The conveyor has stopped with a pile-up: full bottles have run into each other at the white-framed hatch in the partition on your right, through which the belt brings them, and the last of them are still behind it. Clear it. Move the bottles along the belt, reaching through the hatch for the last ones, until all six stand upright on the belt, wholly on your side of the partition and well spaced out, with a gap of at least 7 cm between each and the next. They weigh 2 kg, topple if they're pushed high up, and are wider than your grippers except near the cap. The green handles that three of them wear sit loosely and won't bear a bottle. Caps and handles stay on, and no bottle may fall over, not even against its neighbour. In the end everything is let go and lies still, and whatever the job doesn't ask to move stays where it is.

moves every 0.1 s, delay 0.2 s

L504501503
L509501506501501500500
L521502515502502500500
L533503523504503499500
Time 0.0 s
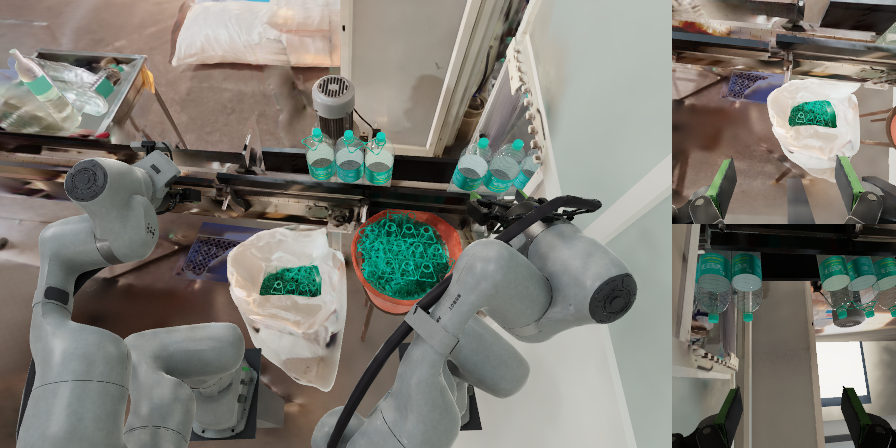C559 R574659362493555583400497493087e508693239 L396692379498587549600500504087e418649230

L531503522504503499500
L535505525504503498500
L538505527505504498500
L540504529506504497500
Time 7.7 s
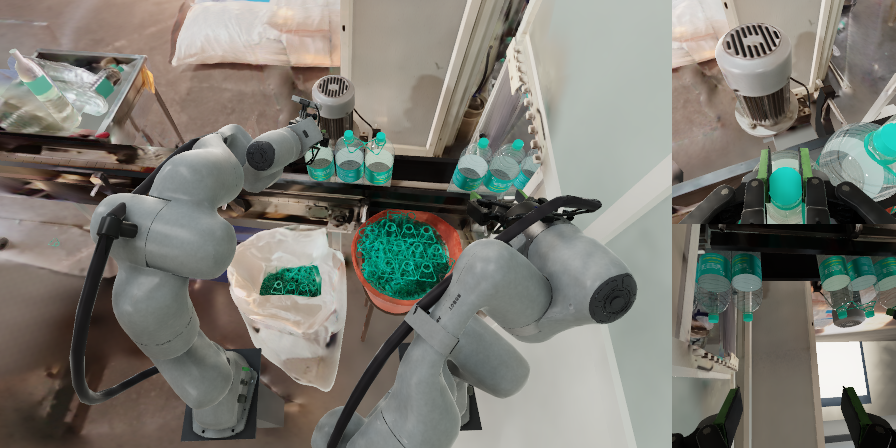C559 R574659362493555583400497493087e508693239 L479712455532557576592499461027e426629320

L502474500504501497490
L503477500504501498490
L503482501504501498490
L503488501503501499490
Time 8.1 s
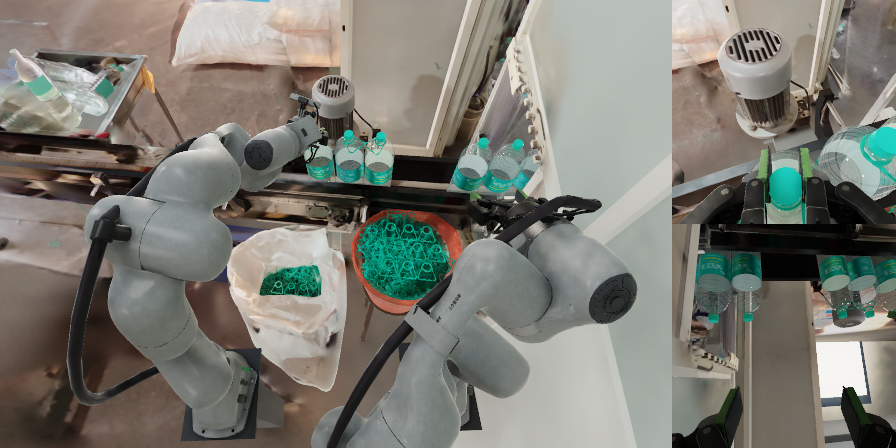C559 R574659362493555583400497493087e508693239 L478708455533555577592498461027e425628318

L503495502
L503500504
L503502504
L502502504
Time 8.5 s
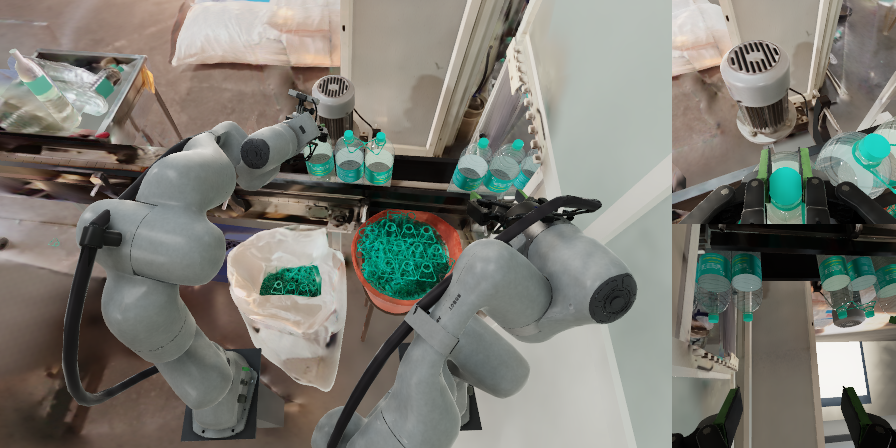C559 R574659362493555583400497493087e508693239 L479705454534553577592499461027e423628316

L502502504
L502502504
L498502508
L494502511
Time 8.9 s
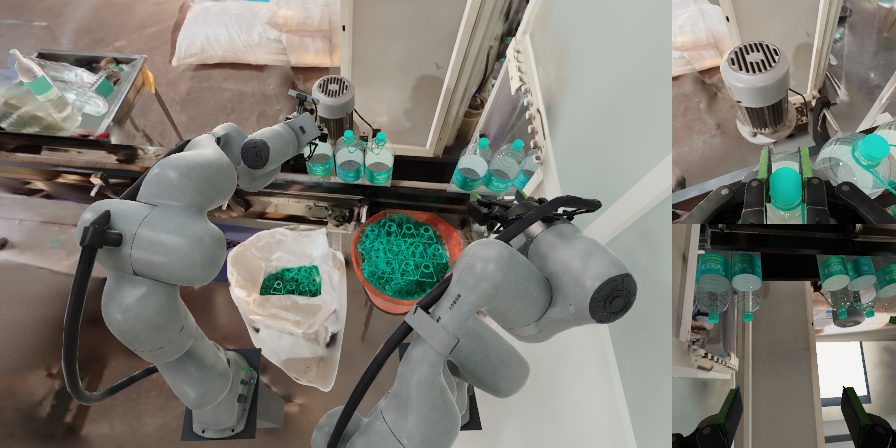C559 R574659362493555583400497493087e508693239 L479705454534553578592498461027e424628316

L481502516500498500490
L469502520500497499490
L458502522500494500490
L450502523500492501490
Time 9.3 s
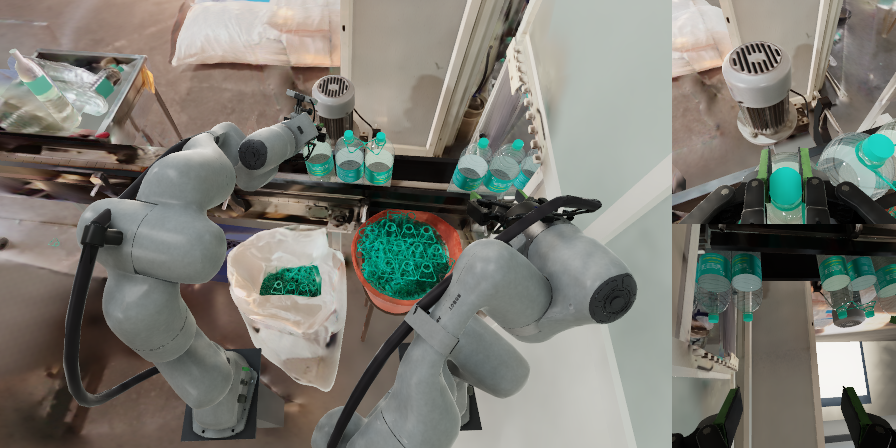C559 R574659362493555583400497493087e508693239 L476705456534553578592498461026e423628317

L451502520500492502490
L451501516500492502490
L451500513500493503490
L451500511500493503490
